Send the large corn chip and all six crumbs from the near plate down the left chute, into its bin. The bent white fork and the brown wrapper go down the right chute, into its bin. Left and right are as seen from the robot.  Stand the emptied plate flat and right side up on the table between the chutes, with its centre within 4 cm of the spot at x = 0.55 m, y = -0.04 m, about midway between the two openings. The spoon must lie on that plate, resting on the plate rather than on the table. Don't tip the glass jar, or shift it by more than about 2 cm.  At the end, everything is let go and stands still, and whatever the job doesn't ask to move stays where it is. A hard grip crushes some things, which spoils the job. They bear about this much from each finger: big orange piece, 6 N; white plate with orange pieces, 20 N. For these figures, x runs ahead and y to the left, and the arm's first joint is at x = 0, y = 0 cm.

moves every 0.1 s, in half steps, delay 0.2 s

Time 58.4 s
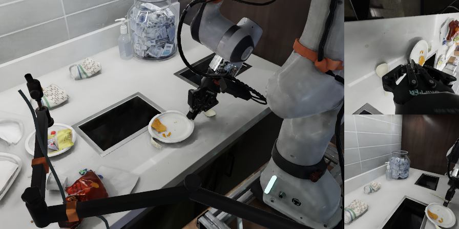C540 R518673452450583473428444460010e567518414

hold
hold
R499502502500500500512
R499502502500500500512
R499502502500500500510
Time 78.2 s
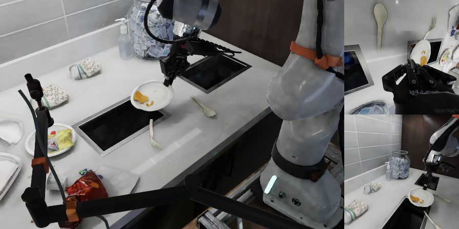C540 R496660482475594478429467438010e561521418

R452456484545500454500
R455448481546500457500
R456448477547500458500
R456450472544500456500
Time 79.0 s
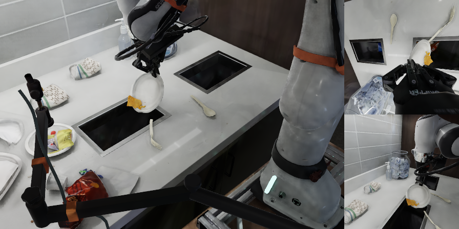C540 R488646477526594523430535438010e555520408

R433488468534498462500
R438502476524498470500
R452516486513498482500
R463520492504498489500
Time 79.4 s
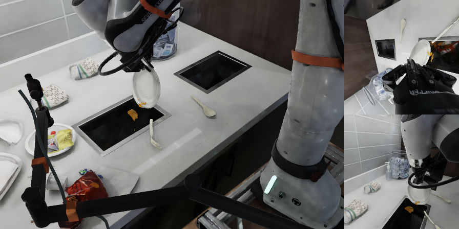C540 R483639473545579541439561449010e548522405

R470520492499498495500
R472518488
R473518487
R474520485
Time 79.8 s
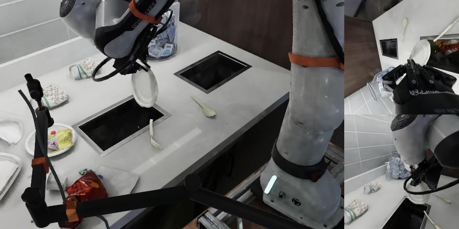C540 R482639474548576543441565451010e544524406

R477520484
R481516485
R488510489
R495502493
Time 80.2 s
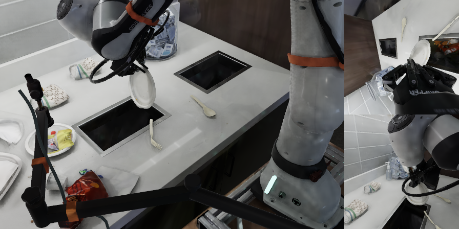C540 R479641473548576543443565450010e542525406

R500498496
R504496498
R505496496
R505498496
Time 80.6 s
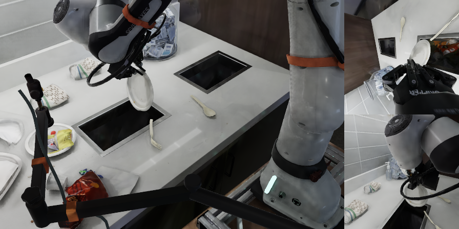C540 R478642472548576544443565450010e541526407

R504498498
R504496498
R504496500
R504496500
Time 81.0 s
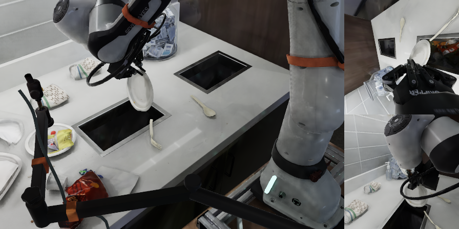C540 R478642472549576543443565450010e541526407

R504496500
R504496500
R504498500
hold
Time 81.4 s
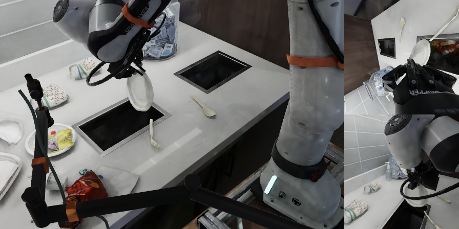C540 R478642472548576543443564449010e541526407

R504502500
R503502499
R503502499
hold
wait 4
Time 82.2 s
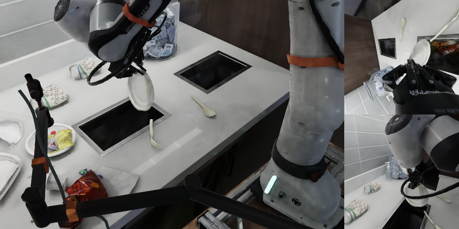C540 R479641472549576542443565449010e541526406

R491500492508500493500
R485498487512500486500
R472496477524498475500
R453494473534498464500
R447500481537498468500
R446506490534500473500
R456510504525502485500
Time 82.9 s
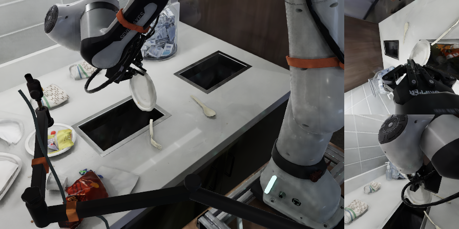C540 R478639466558566549453575454010e537528405

R468508516517502491500
R474502522514502496500
R479498520513500498500
R482498519513500498500
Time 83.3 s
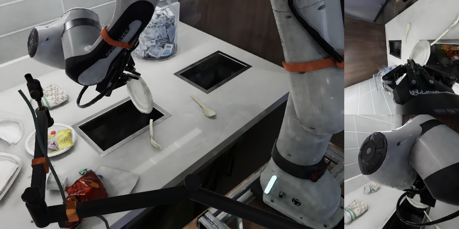C540 R475640464562559552458581459010e530533404

R483500518511500497500
R484504512508500498500
R487506506505500499500
R492504502
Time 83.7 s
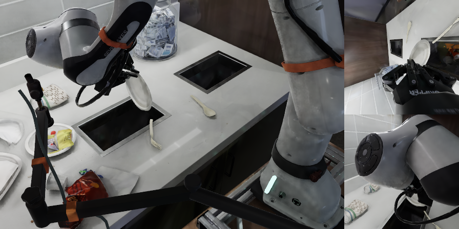C540 R474639466562557554458582462010e528534404

R497500498
R499498497
R502496497
R501496498
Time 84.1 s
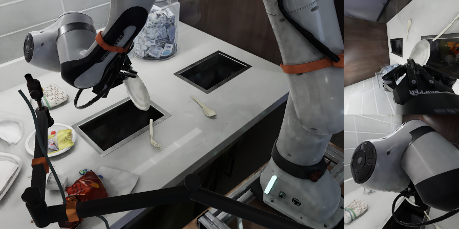C540 R472641467562555555459583463010e527535404

R503496499
R503498499
R504498498
R503498499
R504498498
R504498498
R516496512492500509500
R529494526486500517500
R563492559465500540500
R593490586445500558500
R620498604432500574500
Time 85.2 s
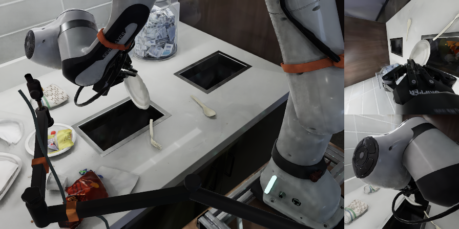C540 R473640470559560554454580461010e533532406

R636504609427500582500
R634530600427498587500
R614552582433498584500
R576550556453496565500
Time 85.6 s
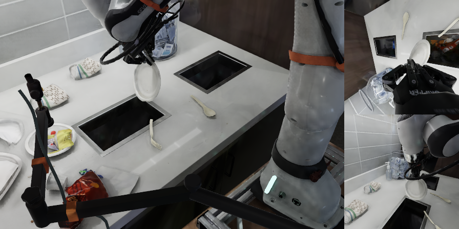C540 R491641489532592524431540440010e551522411

R555566553459498559500
R525554537469498545500
R527570553464498551500
R520562553473498542500
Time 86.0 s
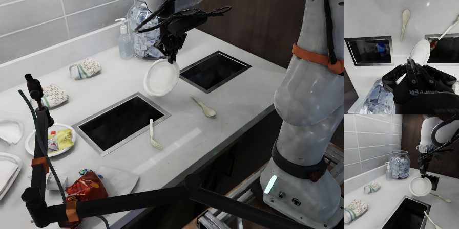C540 R504648497502600498425500434010e561520415

R529590574462500554500
R535616587450500563500
R529622586451500561500
R525624588459502555500
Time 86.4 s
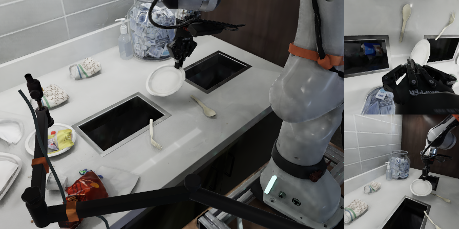C540 R509658501478595478428469437010e561526427

R506602570476502537500
R485574547489500524500
R473542531496500514500
R471520522499500509500
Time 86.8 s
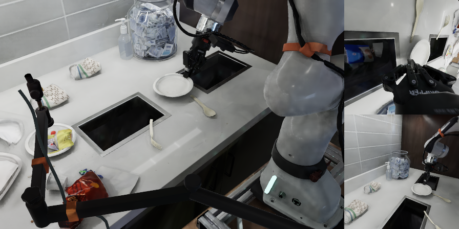C540 R516674509460584462437445445010e563538444

R479506520500502507500
R491502520501504505500
R496504519500504504500
R497506517500504504500
